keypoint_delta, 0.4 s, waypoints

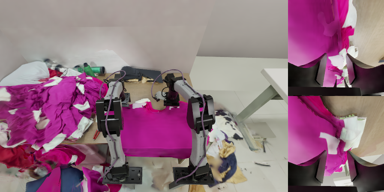R 213 750 536, 2 99 13, 4 -13 99, 50. L -113 739 522, 1 99 15, 5 -15 99, 46. Camera 822, 0 78 63, 100 1 0

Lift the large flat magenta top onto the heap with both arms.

R502517499498499500497503492 L497524502500502496500498487
